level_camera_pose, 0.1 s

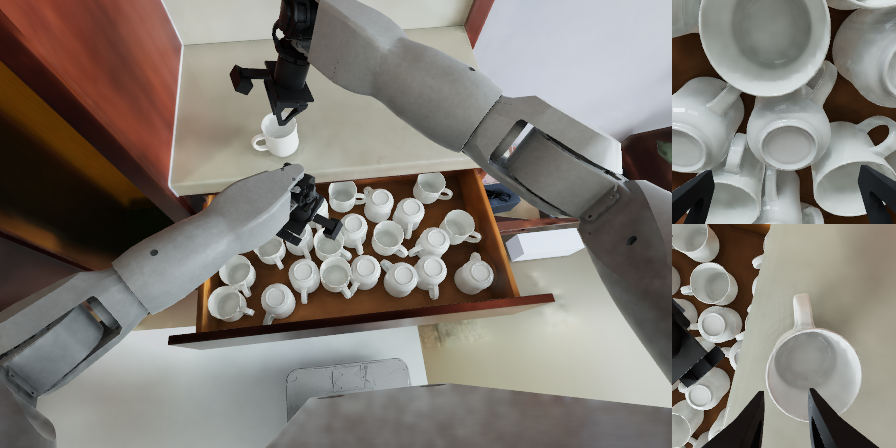R -113 542 484, -32 94 -11, -36 -1 93, 26. L -86 763 333, -5 100 3, -47 1 -88, 88. Base. Head -6 66. Camera 897, 0 92 40, 100 0 0
R472636371468594489464499593026 L479691333495600503453501412088 B500500500 E500500

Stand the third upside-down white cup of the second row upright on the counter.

R472635371468594489464499593028 L478691333494600504453501412090 E500501
